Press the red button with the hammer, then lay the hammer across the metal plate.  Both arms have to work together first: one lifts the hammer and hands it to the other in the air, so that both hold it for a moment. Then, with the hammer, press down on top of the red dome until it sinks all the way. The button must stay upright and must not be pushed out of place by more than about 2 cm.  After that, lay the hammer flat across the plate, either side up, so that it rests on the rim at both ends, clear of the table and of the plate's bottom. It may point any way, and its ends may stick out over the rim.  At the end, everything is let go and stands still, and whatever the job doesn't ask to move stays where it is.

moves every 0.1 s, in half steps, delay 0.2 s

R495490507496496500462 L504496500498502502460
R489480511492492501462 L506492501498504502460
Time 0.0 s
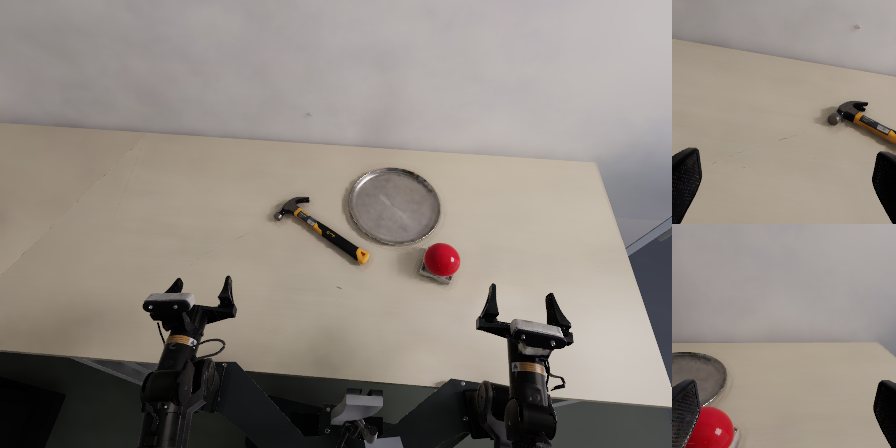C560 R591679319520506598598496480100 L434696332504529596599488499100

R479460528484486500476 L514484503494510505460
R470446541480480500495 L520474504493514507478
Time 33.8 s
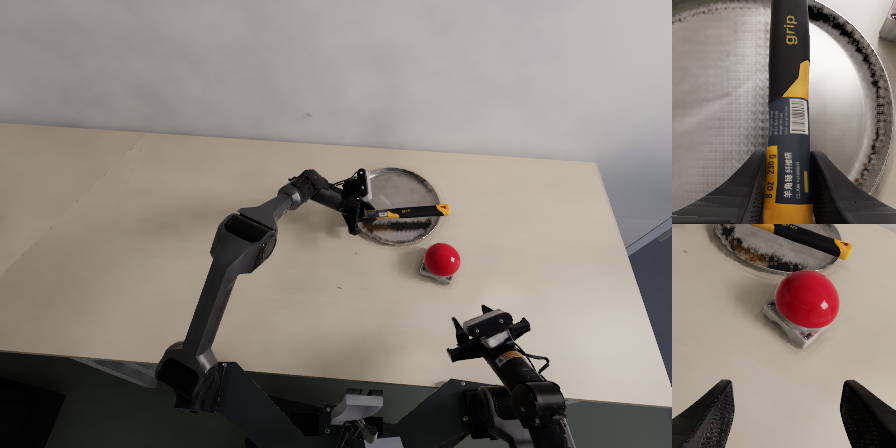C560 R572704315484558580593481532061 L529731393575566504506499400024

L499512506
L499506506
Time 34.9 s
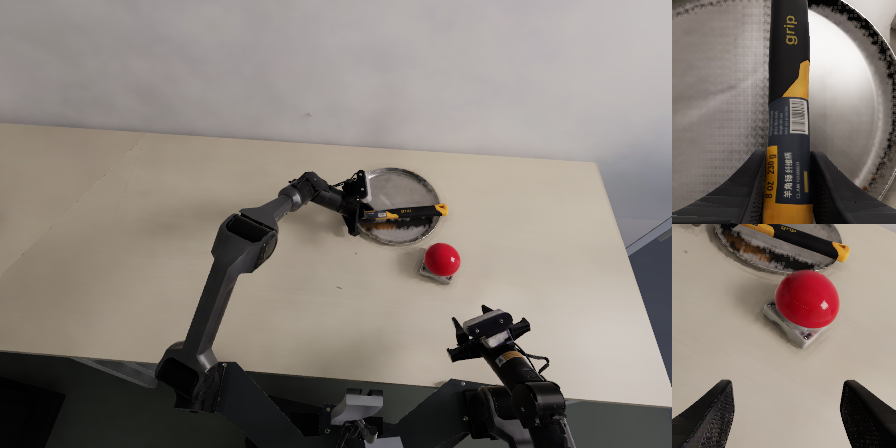C560 R572704315484558580593481532061 L529733394575566506507500400024

L500500500500500500517
L500500500500500500513
L496508498
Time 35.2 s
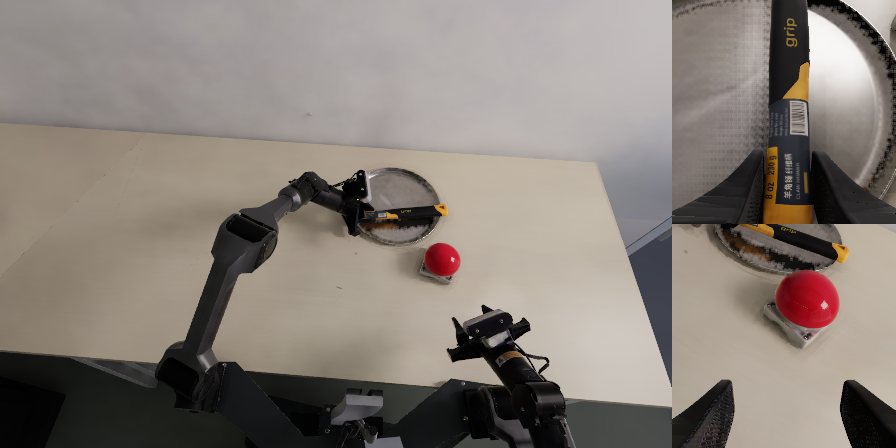C560 R572704315484558580593481532061 L529733394576565506508500400033

L496514496
L496512496
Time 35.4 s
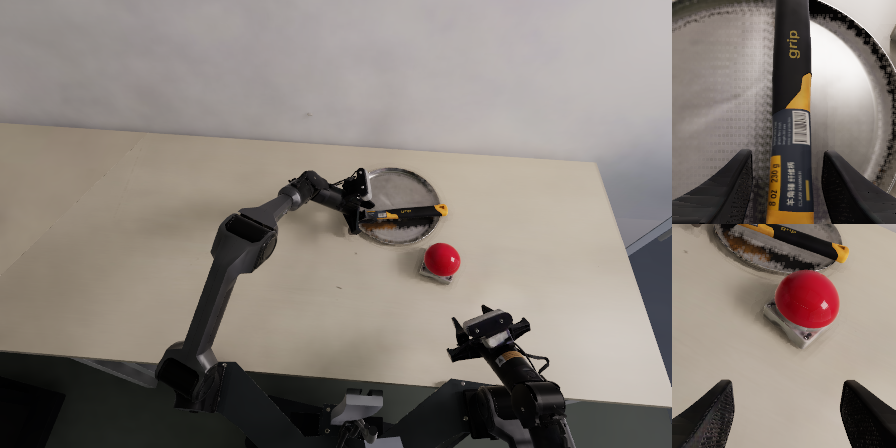C560 R572704315484558580593481532061 L530731394576564507508500400040

L494504497
L490494497
L483466496
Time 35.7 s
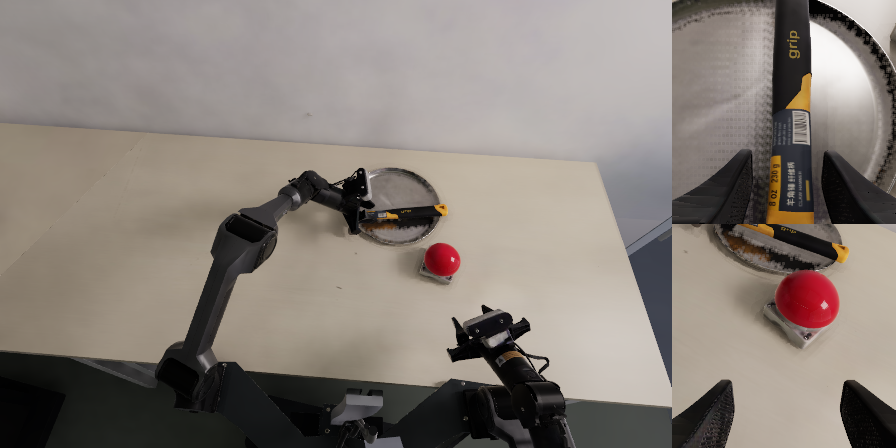C560 R572704315484558580593481532061 L530731394576564507508501400040

L475440494
L467418491496502500522
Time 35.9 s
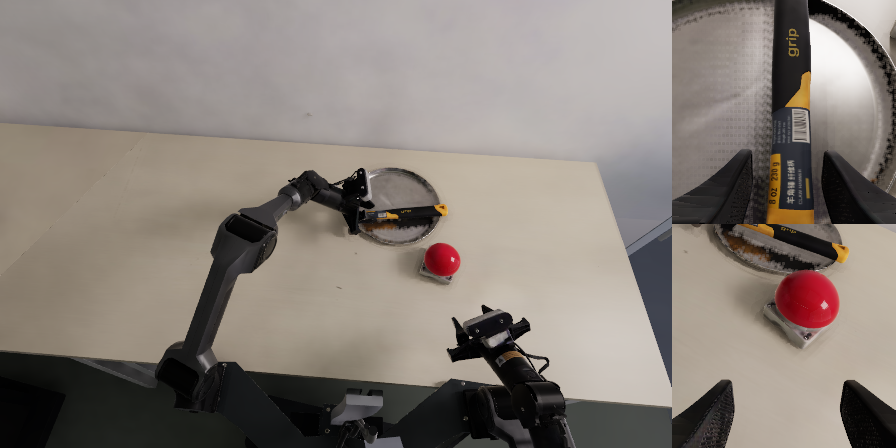C560 R572704315484558580593481532061 L529731394576565507508501400040

L463412490496500500522
L467432487494500503511
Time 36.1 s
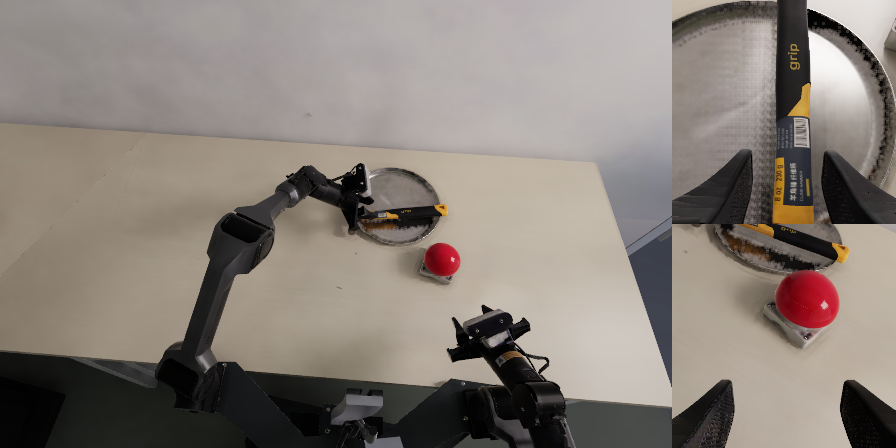C560 R572704315484558580593481532061 L528725395576565507507503400045

L473452487494500503500
L483482488492502503500
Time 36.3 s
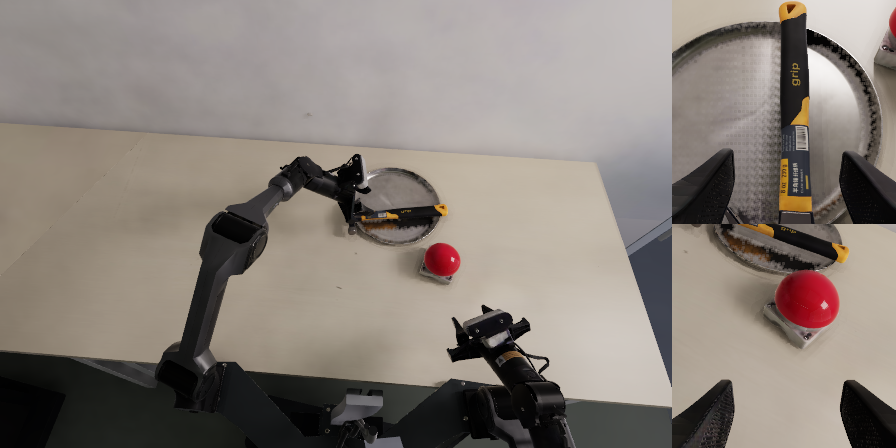C560 R572704315484558580593481532061 L525714395576564508508504400061

L489500489492502503500
L493506491494500503500
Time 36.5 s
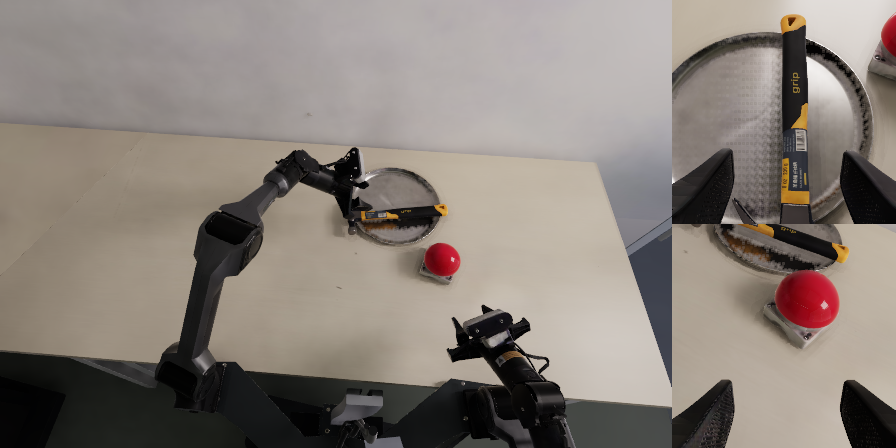C560 R572704315484558580593481532061 L524711395576564508508503400062

L495506494
L495506494
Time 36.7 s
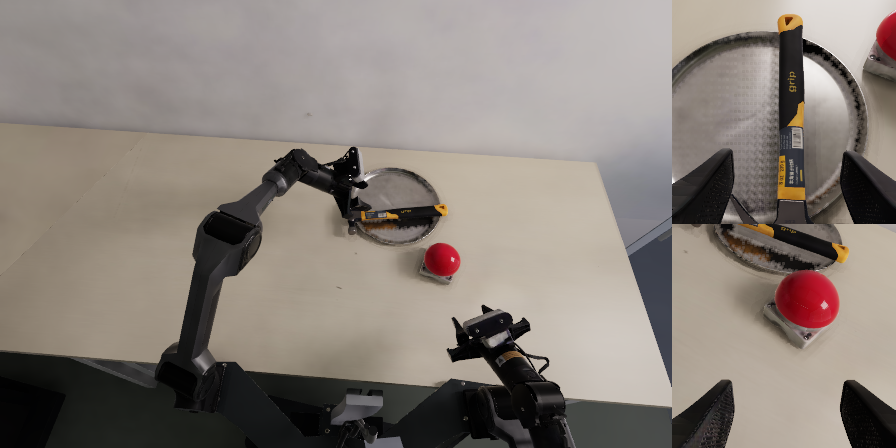C560 R572704315484558580593481532061 L523711394576565507507502400062

L495506494
L495504494
L496504496
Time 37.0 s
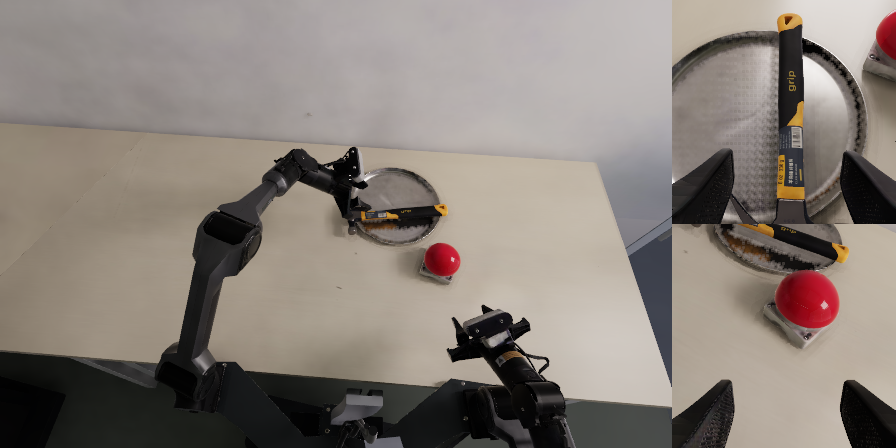C560 R572704315484558580593481532061 L523712394576565507507502400062

L498502498
hold
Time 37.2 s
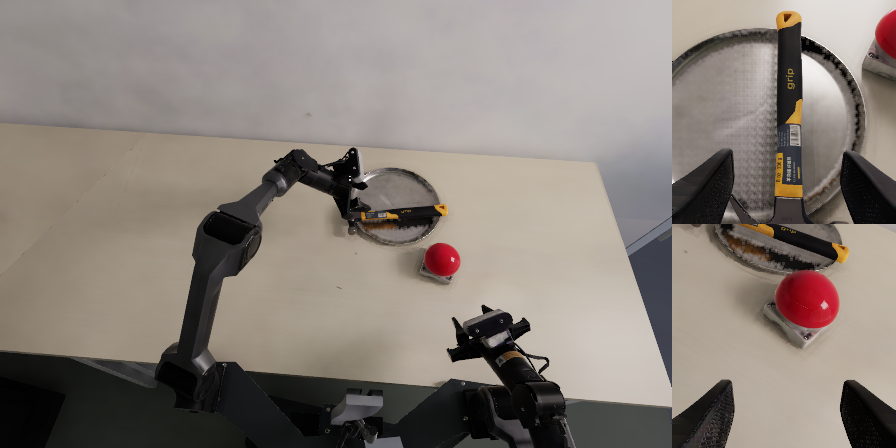C560 R572704315484558580593481532061 L523712394576565507508501400062

hold
hold
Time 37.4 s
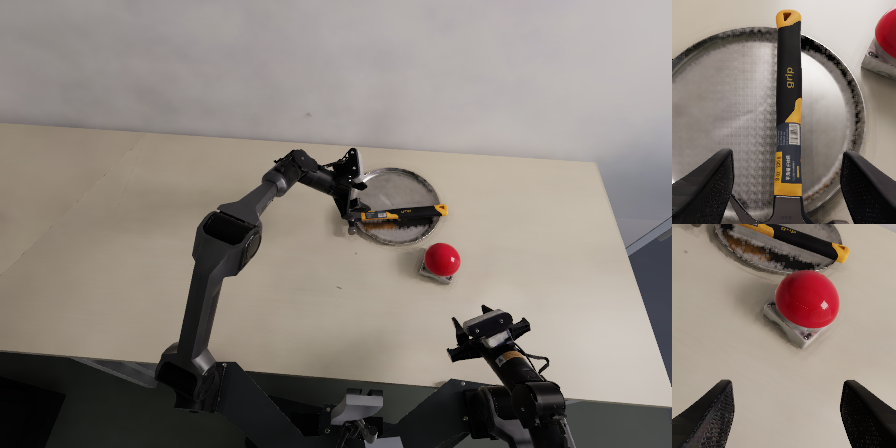C560 R572704315484558580593481532061 L523712394576565507508501400062

hold
hold
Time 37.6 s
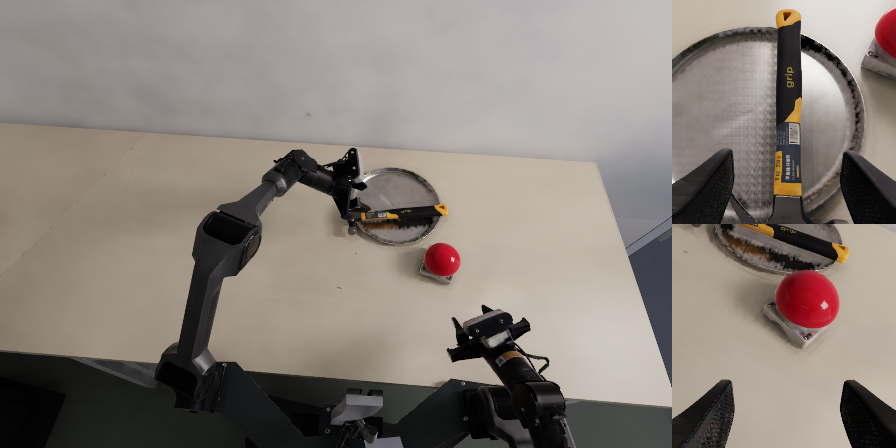C560 R572704315484558580593481532061 L523712394576565506508501400062

hold
hold
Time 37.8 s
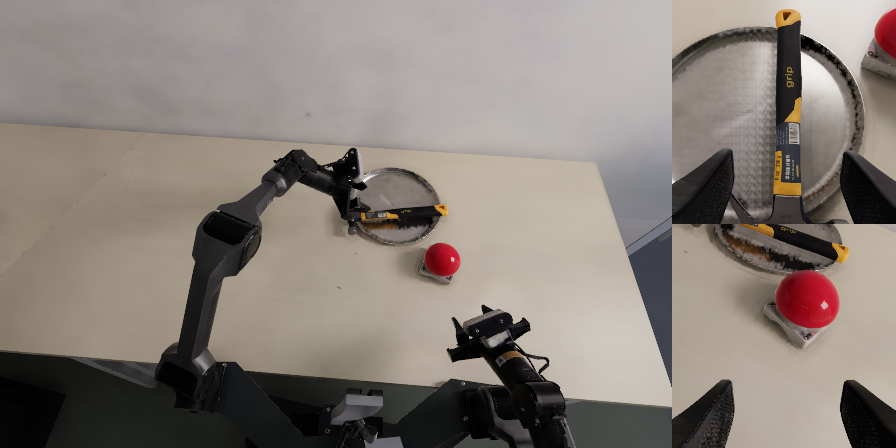C560 R572704315484558580593481532061 L523712393576565506508501400062

hold
hold
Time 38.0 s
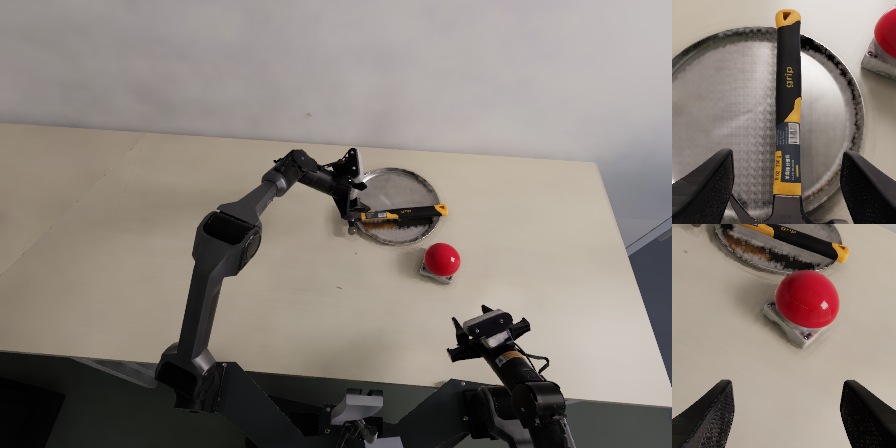C560 R572704315484558580593481532061 L523712393576565506508501400062

hold
hold
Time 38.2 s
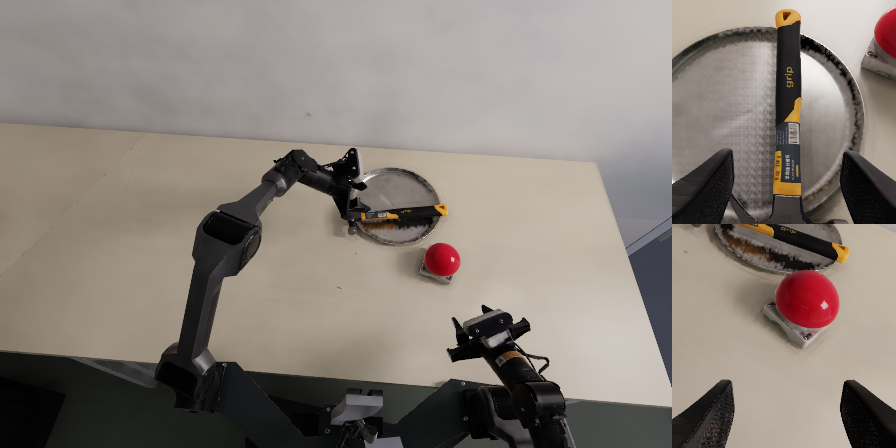C560 R572704315484558580593481532061 L523712393576565506508501400062

hold
hold
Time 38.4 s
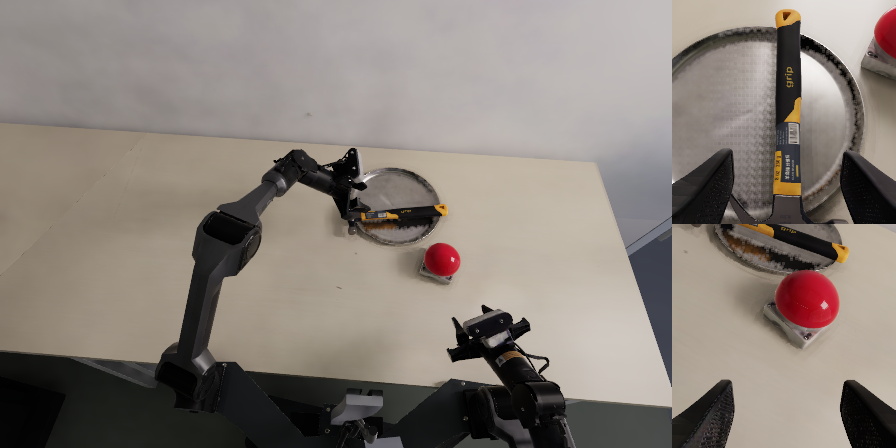C560 R572704315484558580593481532061 L523712393576565506508501400062

done
